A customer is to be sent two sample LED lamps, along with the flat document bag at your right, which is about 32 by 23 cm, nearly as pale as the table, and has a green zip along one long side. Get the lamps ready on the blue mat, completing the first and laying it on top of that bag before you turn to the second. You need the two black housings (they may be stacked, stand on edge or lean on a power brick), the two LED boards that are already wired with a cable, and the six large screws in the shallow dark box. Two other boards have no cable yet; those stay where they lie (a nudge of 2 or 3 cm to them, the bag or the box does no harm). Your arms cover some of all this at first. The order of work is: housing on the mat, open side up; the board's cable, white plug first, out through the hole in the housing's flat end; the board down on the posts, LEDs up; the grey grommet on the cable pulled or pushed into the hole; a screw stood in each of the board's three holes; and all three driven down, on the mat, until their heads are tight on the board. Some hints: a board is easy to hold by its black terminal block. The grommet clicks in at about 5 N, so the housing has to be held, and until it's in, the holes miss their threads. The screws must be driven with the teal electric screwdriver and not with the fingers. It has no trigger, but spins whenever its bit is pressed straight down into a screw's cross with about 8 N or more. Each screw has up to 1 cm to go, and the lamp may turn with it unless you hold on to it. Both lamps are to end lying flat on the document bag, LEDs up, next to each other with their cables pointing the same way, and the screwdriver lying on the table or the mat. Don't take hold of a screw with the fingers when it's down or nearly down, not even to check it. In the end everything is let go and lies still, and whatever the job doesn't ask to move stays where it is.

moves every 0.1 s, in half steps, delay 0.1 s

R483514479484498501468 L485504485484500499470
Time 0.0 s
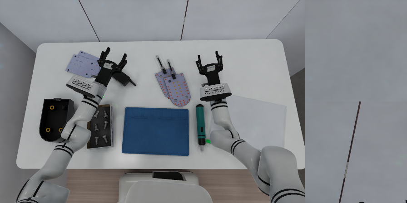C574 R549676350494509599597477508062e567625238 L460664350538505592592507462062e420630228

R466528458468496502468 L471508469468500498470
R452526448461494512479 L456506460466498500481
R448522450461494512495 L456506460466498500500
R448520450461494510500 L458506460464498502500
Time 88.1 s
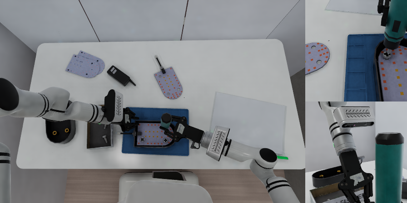C574 R501674281412523541543501590032e580628201 L477693287557582502499502400016e426573274

L512510505498506500500
L508514504
L510514500
L506510500
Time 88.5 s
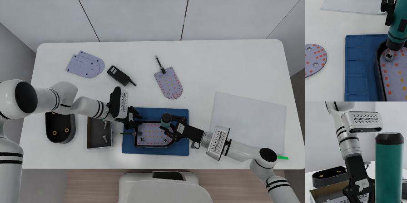C574 R501674281412523541543500591032e580628201 L480696288557582498496500400016e431577275

L506510502
L508510502
L508512500
L506508502
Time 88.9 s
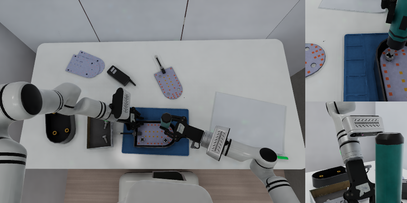C574 R501674281412523541543500591032e580628201 L481698288557582498496500400016e432579275

Re510496502 L504504502
Re510496502
R500504496
hold
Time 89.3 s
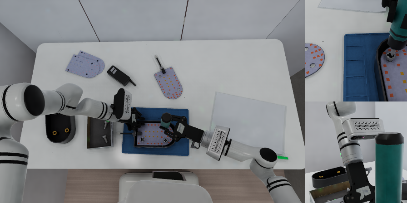C574 R501674281412522541542500591032e581628202 L482699288557582498496500400016e432580275

hold
hold
hold
hold
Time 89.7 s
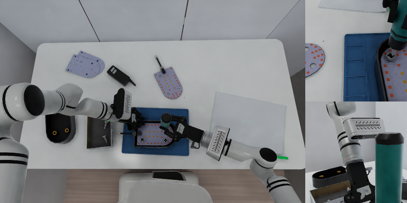C574 R501674281412522541542500591032e581628202 L482699288557582498496500400016e432580275

hold
L500500502500502500484
L500500502500502500484
L498500498500502500494
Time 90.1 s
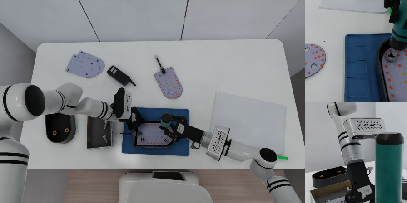C574 R501674281412522541542500591032e581628201 L482699289557582498496500400005e433580275

hold
hold
hold
hold
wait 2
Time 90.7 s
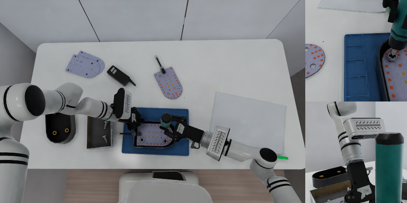C574 R501674281412522541542500591032e581628201 L482699288557582497495500400003e433580275

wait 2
R502506498
R504512496498500498490
R502516496
R500516498
R500516498
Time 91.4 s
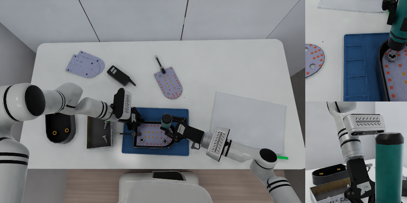C574 R502676281412524541543501590032e581628202 L482699288557582497495500400003e433580275

R502514500500500498490
R504516500
R504516498498500496490
R506514498
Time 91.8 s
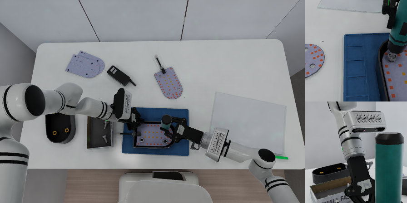C574 R502677281412523541543500590032e580629202 L482699288557582497495500400003e433580275

R506514498
R506514498
R506514498
R504514498
R504512498
R504514498
R504514498
R504516498
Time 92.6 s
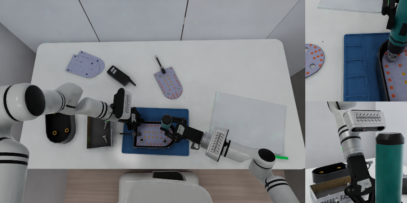C574 R502678281412524541543500590032e580629202 L482699288557582497495500400003e433580275

R504512500
R502510500
R502510500
R502510500
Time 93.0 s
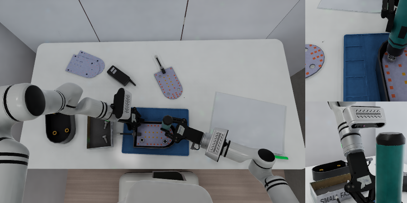C574 R502679281412524541543500590032e580629203 L482699288558582497495500400003e433580275

R502510500
R502508500
R502510500
R502512500e508496508
